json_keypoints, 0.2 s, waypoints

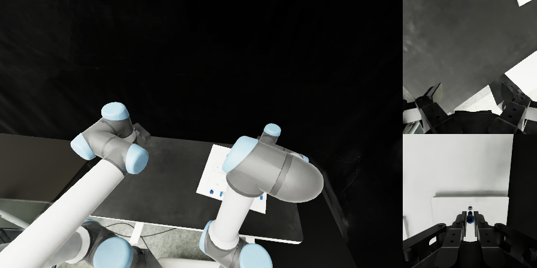R 514 -385 80, -1 0 -100, -27 -96 0, 11. L 335 247 307, 3 0 -100, -68 -74 -2, 85. Camera -127 -43 964, 70 1 -71, 3 -100 3
{"right": {"points": [514.4, -384.6, 200.1, 517.8, -369.9, 80.1, 509.6, -399.5, 80.2]}, "left": {"points": [332.3, 246.1, 426.6, 300.0, 207.9, 305.6, 371.0, 285.1, 307.7]}}

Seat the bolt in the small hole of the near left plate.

{"right": {"points": [515.1, -385.2, 203.5, 517.9, -376.1, 83.5, 512.5, -395.4, 83.6]}, "left": {"points": [332.3, 246.1, 426.5, 300.0, 207.9, 305.5, 370.9, 285.2, 307.6]}}
